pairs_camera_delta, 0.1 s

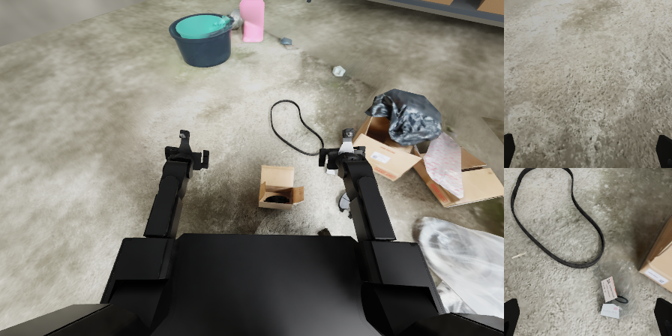R 315 -64 636, 11 -43 89, 99 -5 -14, 99. L -233 -63 654, -8 -43 90, 99 9 13, 99. Base. Camera 768, -2 -52 -86

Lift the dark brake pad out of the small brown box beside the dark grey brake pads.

R: position x=+0 y=+0 z=+0 grip=-2 | L: position x=+0 y=+0 z=+0 rotation rx=-0.1 ry=+0.0 rz=+0.0 grip=-4
